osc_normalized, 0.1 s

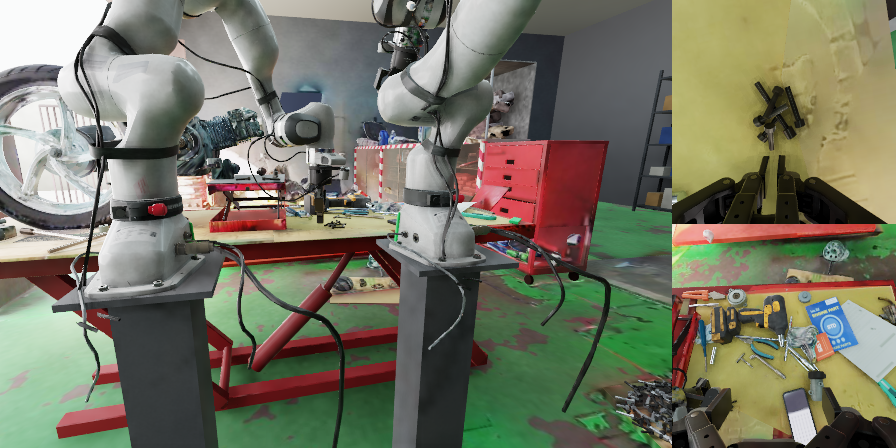R 349 -352 384, 46 1 -89, -1 -100 -2, 90. L 324 -97 20, 1 1 -100, -96 27 -1, 12. Camera -685 87 233, 95 -22 -22, -23 -97 0

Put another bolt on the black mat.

[0.000, 0.000, 0.000, 0.000, 0.000, 0.000, -1.00, -0.002, -0.001, 0.001, 0.000, 0.000, 0.000, 0.72]
